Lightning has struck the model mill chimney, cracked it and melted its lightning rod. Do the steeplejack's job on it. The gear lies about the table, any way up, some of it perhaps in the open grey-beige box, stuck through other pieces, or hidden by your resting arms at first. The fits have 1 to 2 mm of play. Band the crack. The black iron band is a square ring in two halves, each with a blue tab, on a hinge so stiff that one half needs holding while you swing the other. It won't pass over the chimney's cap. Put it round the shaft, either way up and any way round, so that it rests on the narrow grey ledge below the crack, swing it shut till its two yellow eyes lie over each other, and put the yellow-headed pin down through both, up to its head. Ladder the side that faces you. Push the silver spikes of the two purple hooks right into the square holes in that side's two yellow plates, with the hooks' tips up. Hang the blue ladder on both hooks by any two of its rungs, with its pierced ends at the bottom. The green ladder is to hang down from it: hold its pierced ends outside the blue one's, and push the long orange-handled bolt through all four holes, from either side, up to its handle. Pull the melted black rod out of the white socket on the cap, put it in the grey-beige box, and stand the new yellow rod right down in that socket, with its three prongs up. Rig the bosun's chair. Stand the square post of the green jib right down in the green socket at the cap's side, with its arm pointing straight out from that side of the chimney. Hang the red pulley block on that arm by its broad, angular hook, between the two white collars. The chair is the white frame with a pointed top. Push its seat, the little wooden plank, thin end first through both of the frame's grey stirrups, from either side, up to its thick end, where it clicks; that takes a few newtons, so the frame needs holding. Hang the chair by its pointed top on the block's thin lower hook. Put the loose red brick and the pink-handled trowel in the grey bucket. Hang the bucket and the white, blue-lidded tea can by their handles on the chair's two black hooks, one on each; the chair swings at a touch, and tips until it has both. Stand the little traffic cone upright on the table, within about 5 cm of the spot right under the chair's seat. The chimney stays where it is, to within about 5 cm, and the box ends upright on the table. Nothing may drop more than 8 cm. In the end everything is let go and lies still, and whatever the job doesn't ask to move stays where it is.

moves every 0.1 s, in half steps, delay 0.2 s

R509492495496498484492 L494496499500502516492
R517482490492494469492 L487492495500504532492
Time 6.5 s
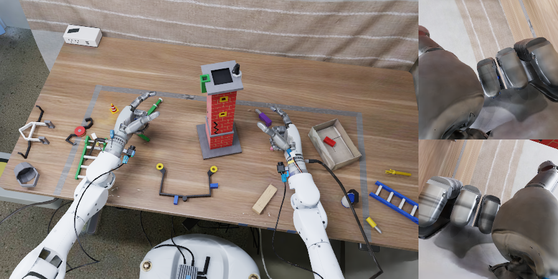C561 R544741401414495552454462420095e574718257 L457734410597492522482536592095e394717278

R528470483491492463493 L477484491501506538493
R532468478491492463500 L472482487503506538500
R535470472491492463490 L466480484503506540491
R538470467491492463492 L462478482501506538492
R544468464491494463494 L455474481501506538493
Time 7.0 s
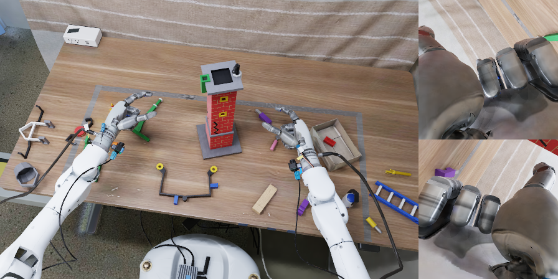C561 R550736397415525545449470420078e586709252 L451731407596523518476529593078e381709277

R546466462491494461500 L451472478501504540500
R547466458489492461490 L447470474501504540491
R549466456489492463492 L444470472503506540493
R531478472495496476500 L466482484501504524500
R529480470495494478496 L466484482501504522496
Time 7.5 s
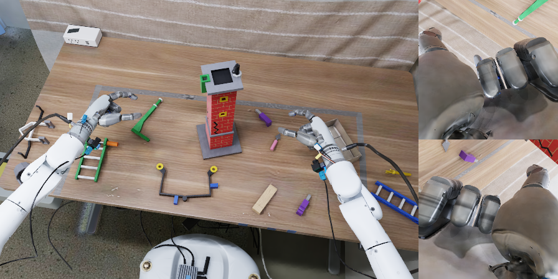C561 R561729389424553538445479419063e599694246 L440725403585551514471521594063e368694274

R539480459490494471500 L452482473498506531500
R537478471493496477500e513466478 L460480483501504524500
R533478470493494477492e505478475 L462478482501504524492e487476477
R539478459491496475492 L451484474500504530492e488478467
R535474472495496476500 L458474485500500520500
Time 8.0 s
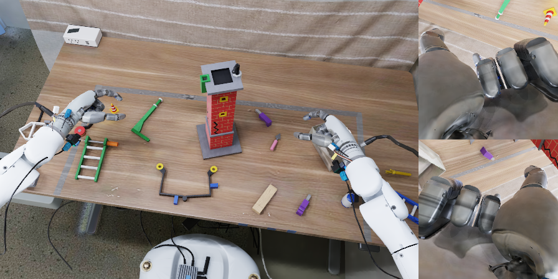C561 R570723380437571530446486417052e606679240 L429721397569571510472514595052e360677270

R534478468495494476500e501490476 L457476481501502522500
R543480457490494471500e498504468 L449478474500504530500e492492469
R535476470496498480500 L457478481501502524500e499512474
R533470472496496480491 L458472483501502522492
R542474461491494473491 L449472476500504530492
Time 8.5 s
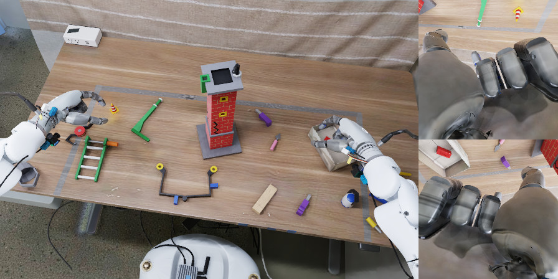C561 R580716372454585524447495416049e606675234 L417715392552585510472506596049e358674264

R535476472495498478500e498506484 L460474485503502522500e498504482
R527478475496498480500e496512486 L466478486502502520500e500512484
R527480473494496481500 L464482482499502522500
R528470479498496480500 L464474486501502522500
R518484484496496486500 L477484491502502514500
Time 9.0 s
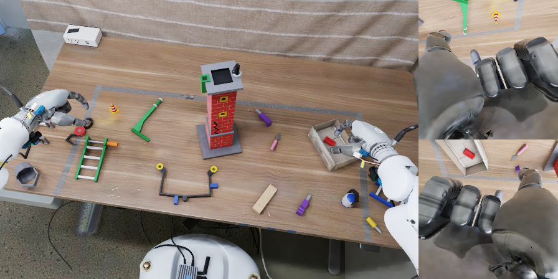C561 R589711364472595516449500414040e606674231 L407711387532595508474500597041e357675259

R512490484497496488500 L483490492501502510500e501510494
R514490486497498488500e498512496 L483492490499502512500e502514496
R513490488497498490500e498514498 L485488494501502510500
R507488493499498492500 L489488495501502508500
R507488493499498492500 L489492495501502508500
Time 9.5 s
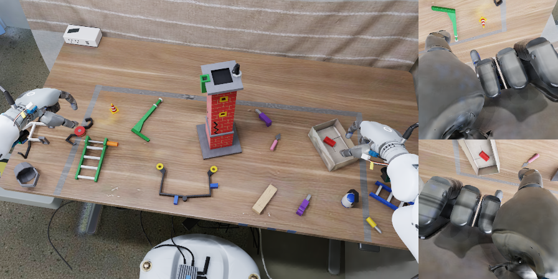C561 R594709360482598513451503413040e606674229 L402708385521597508475497597041e357675258

R509490491499498492500 L489494493501502508500
R509494491497498492500 L489494493499502508500
R509494491497498494500 L489494493499500508500
R505496495e498514500 L494496497e502512500
Re496516500 Le504514502
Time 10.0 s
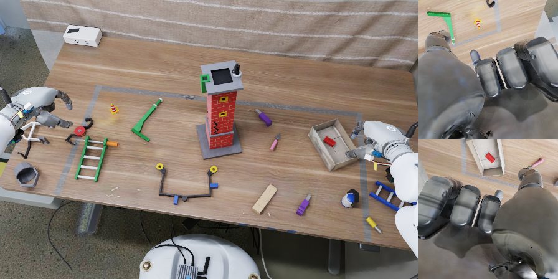C561 R596706358489599511453505412040e606674229 L398706384514599508477495597041e357675257

hold
hold
hold
hold
hold
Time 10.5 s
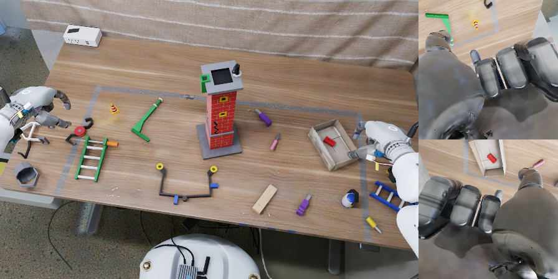C561 R597706358490599511453505412040e606676229 L398706384513599508477495597041e357676257

R474516499500496502500
R447532498501492506500
R433542498501490508500
R455534495499492506500
R455534495499492506500
R445534499501492506500e492526501
R433542494499490508500e492530503
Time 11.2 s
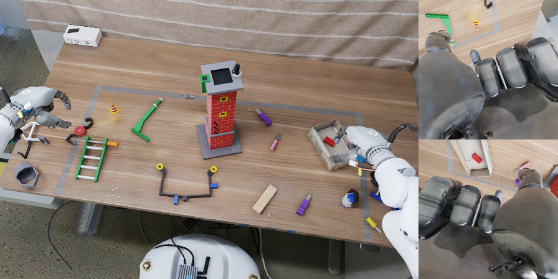C561 R585712358485598512459504409040e605679228 L398706384513599508477495597041e357676257

R451528498499492506500
R456524499501492506495
R446530500501492506495
R433538496499490508500
R451528498499492506500
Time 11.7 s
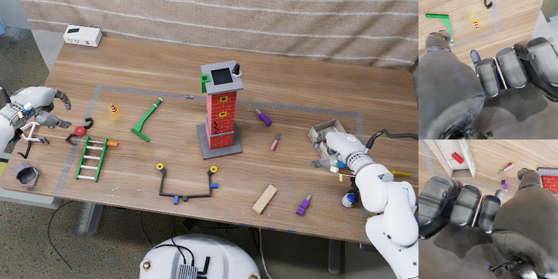C561 R571721358479597510466502406035e604683229 L398706384513599508477495597041e357676257

R453526498501492506500
R444530501501490506500e493520507
R433538496499488508500
R454524500501494506500
R456524499501494506500
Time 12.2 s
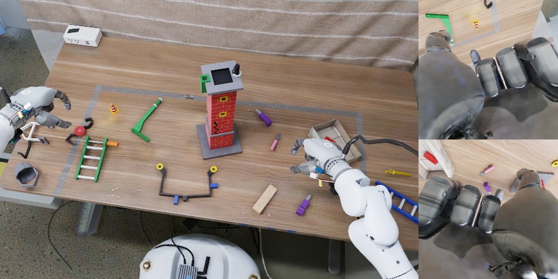C561 R559728357473596508473500404035e603685230 L398706384513599508477495597041e357676257

R446530500501492506500
R433540496501490508500
R453526498501492506500
R453528498499492506495
R448532502501492506495
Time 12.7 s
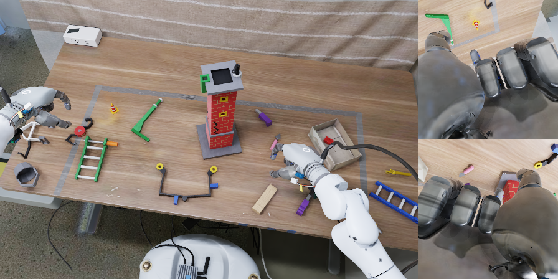C561 R544736356467594506480500402035e601690234 L398706384513599508477495597041e357676257

R437540499501490508500
R458528499501492506500
R460530501499492506500
R452536504501492506500
R440542501501490508500
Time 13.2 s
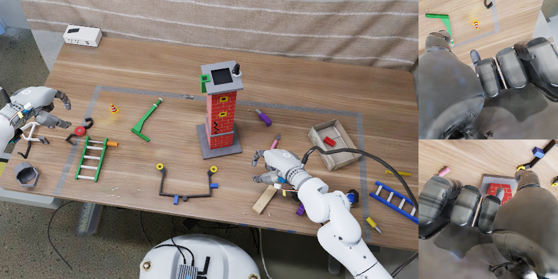C561 R533743356462592504487499401030e599694236 L398706384513599508477495597041e357676257

R456530499499494506500
R460530501499494506500
R452538504501492506500
R444546503501490508500
R458534501499494506500
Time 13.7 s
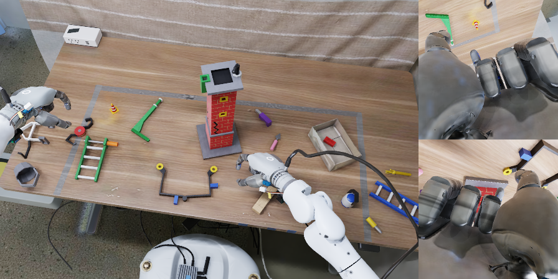C561 R521751356457590502495500400030e595701240 L398706384513599508477495597041e357676257

R470528504498496504500
R474526505500494504500
R474526503500494504500
R480522502500496504500
R484516502
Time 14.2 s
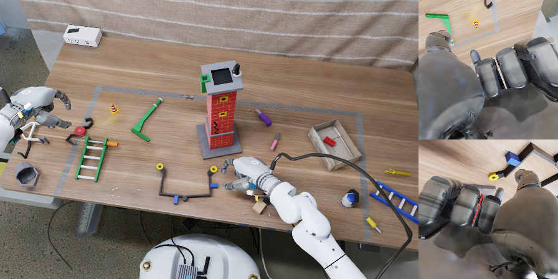C561 R511760356453588499502500400030e590707244 L398706384513599508477495597041e357676257

R488514501
R490512503500498502500
R490512503
R492512503
R490510501500498502500
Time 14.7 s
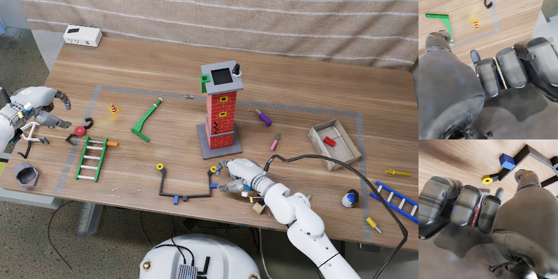C561 R507762357451587498504500400030e588709245 L398706384513599508477495597041e357676257

R496508502
R500506504
hold
hold
hold
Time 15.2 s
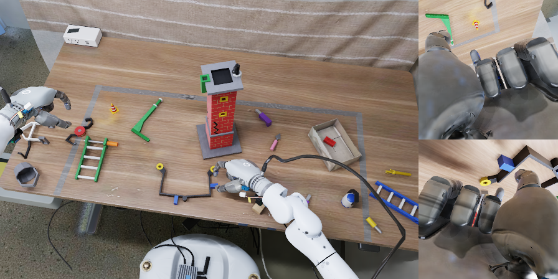C561 R506764357450587497505500400030e587710246 L398706384513599508477495597041e357676257

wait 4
R498516500
R496530500
R494536497
R494528499
R496516500
R498512500
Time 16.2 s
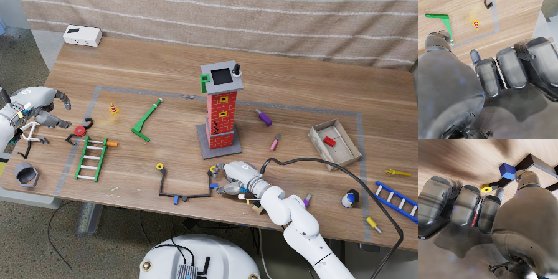C561 R505770357450587498505500400030e585711247 L398706384513599508477495597041e357676257

R498512500
R496516498
R496516498
R496514498
R498510500
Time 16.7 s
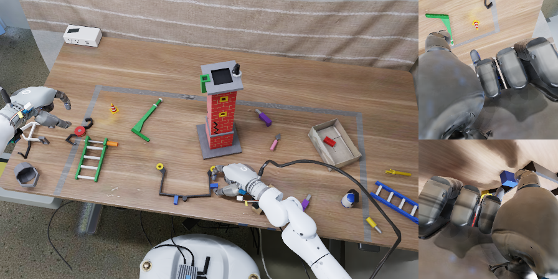C561 R504773357450587498505500400030e584712247 L398706384513599508477495597041e357676257

R498508500
R498504500500500500471
R498502500500500502471
R502500500500500500494
R502500500498500500494
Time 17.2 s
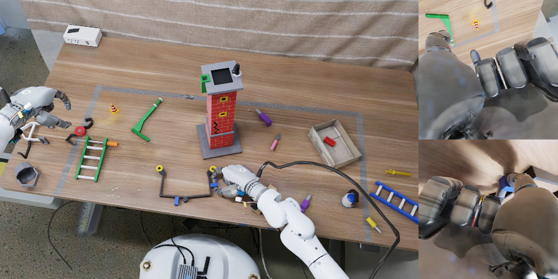C561 R503775357450587498505500400009e583713248 L398706384513599508477495597041e357676257

R502500500498500500494
hold
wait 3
R502478500 L526508501499492488500
R502456500 L553518504495482476500
R513436505 L563522503495482474491
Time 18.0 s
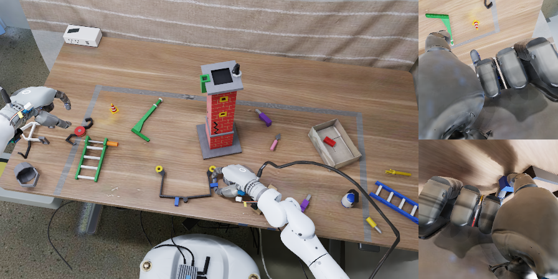C561 R504774357450587497505499400009e584712248 L399706384516598508474496596041e357677258

R525430505502496502494 L557520503495484478491
R529440509 L545516505496486482500
R540448511504496498494 L543516507496486482495e513532521
R548450510 L545516509498486480495e515538524
R554452514504496500494 L547514508498488480500
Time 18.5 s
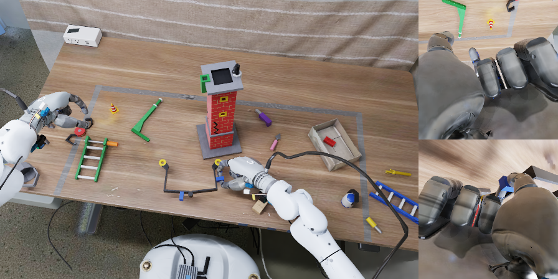C561 R509761358450586496507499400009e589708247 L411711385532594508460506592030e359680261

R556454513 L545514509498486480500
R562460515502496500494 L546516511497484478500
R560462515 L545516507496486480500
R561462521502496498494 L547516508496486480494
R561460525502494500494 L550514510498486480494
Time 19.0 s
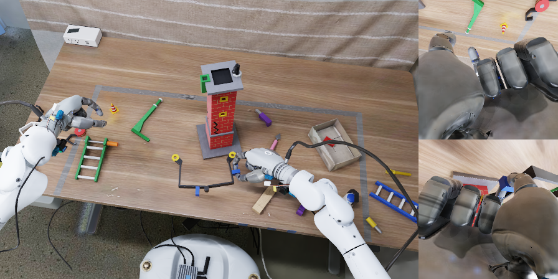C561 R522751360450586495511500401009e595701248 L421715387547587511450516585026e363689267

R558462529504494500494 L547516508496488480500
R535476520 L554518510495484476495
R511490511 L560520513495480472495
R498496502 L571524508494480470494
R496498500 L571522508494478470495
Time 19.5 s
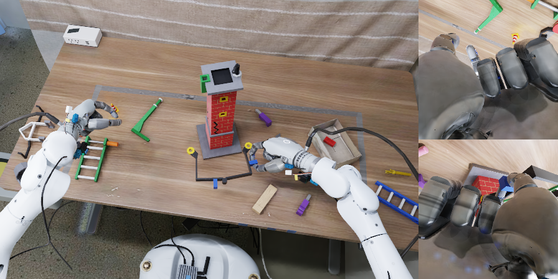C561 R533744364450587494515501401009e597697252 L432719390561578516442529576016e373702273

R496498498 L573522503494478468500
R496498498 L573520501494480468500
R496500498 L568524498492478471493e528512515
L562524497489474473493e534514514
L562518497491470473500e571532502
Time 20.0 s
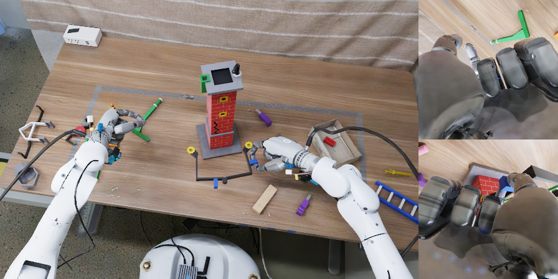C561 R534744364450587494515501401009e597696252 L451725391576559526441548565004e394719275

L575518491492472467500e606550479
L578518481492480469500
L560518479493482477500
L548514482496486480500
L538512483496490484500
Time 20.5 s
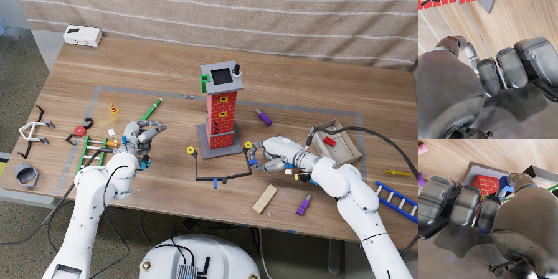C561 R533744364450587494515501401009e597697252 L466728389582542540442566549000e412726272

L528512484497492488500
L524510485497492492500
L521508487497494494500
L519506490497496494500
L513506492497496494500e536502482
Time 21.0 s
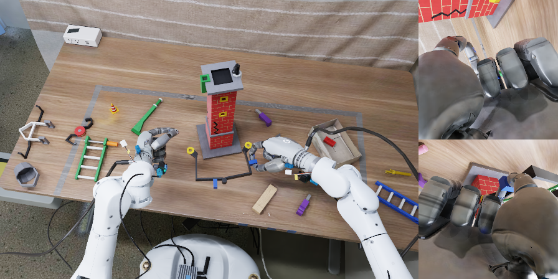C561 R533744364450586494515501401009e597697252 L474730386582533546447573542000e424729265

L513506492497496494500e538502479
L517506488497498494500
L513506490498498496500
L505504495
hold
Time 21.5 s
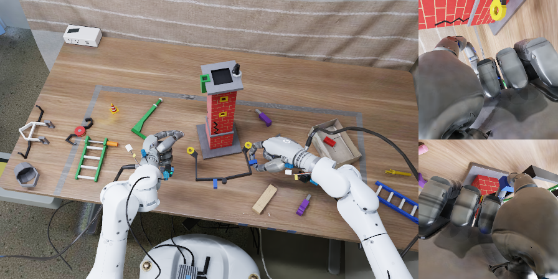C561 R533744364450586494515501401009e597697252 L478730384582530548449577539000e431729262

L498504500
L498504500
L498504498e507500493
Le507500493
L504502498
hold
